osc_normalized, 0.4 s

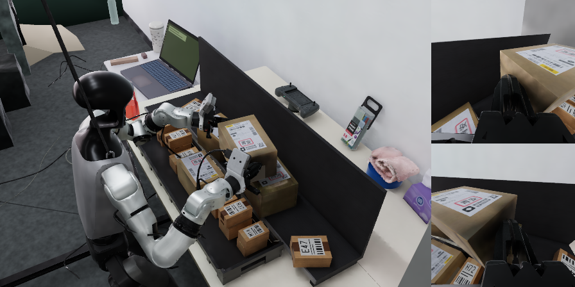R 356 -203 244, 94 33 -7, 33 -94 1, 0. L 391 -11 244, 81 -59 -7, -59 -81 -2, 0. Camera -117 -874 994, 35 69 -64, 89 -46 -1

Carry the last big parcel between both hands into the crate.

[-0.184, 0.208, 0.006, 0.001, 0.005, 0.221, 1.00, -0.238, 0.225, 0.002, -0.006, 0.010, -0.075, 1.00]
